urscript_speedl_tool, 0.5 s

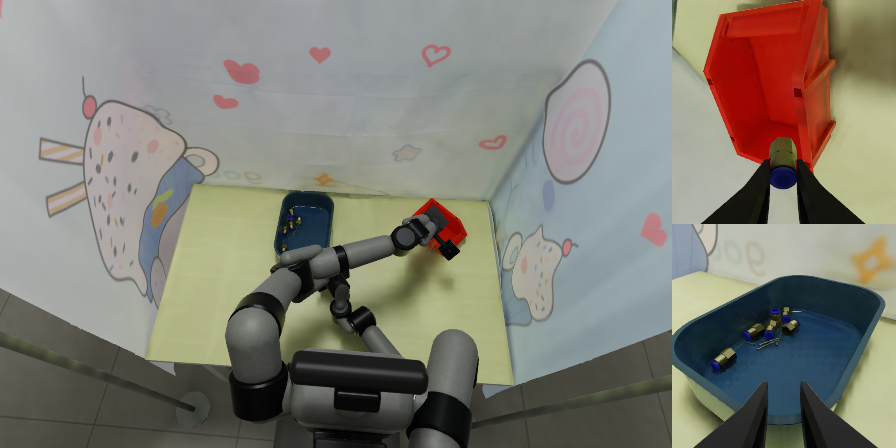R -26 1106 516, -47 18 87, 88 0 47, 20. L 299 1061 594, 32 84 44, -71 52 -47, 16. Camera 1182, 2 87 49, 100 -2 0

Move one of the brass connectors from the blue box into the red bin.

speedl(in_tool([0.000, 0.001, 0.000, 0.00, 0.00, 0.00]), a=5) # right
rq_move(197) # right
speedl(in_tool([0.054, -0.060, 0.021, 0.14, 0.00, 0.16]), a=5) # left
rq_move(255) # left
